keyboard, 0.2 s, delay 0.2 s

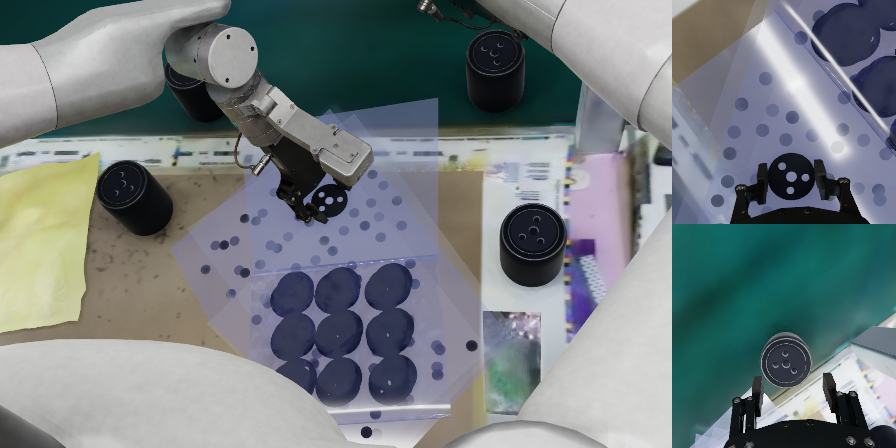R 37 702 551, 21 94 28, 79 1 -62, 56. L -175 840 420, 29 94 -20, -58 0 -82, 45. Camera 856, -18 90 41, 98 19 0

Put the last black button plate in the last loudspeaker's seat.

L> d1 r20 w1 x6
